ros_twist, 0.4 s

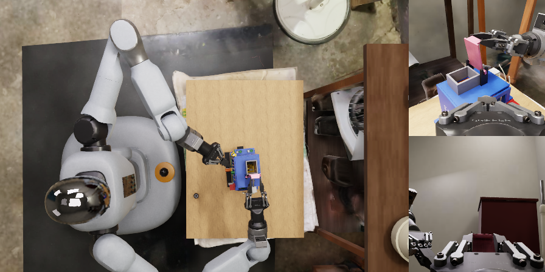R 553 -42 364, 3 95 31, 100 -3 2, 31. L 470 15 305, 67 -58 -48, -65 -76 2, 0. Camera 343 132 1992, 2 1 -100, 99 -12 2

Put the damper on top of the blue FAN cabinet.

right_twist: {linear: {x: -0.001, y: 0.013, z: 0.002}, angular: {x: -0.21, y: 0.02, z: 0.00}}
right_gripper: {position: 0.000}
left_twist: {linear: {x: 0.000, y: 0.000, z: 0.000}, angular: {x: 0.00, y: 0.00, z: 0.00}}
left_gripper: {position: 0.000}
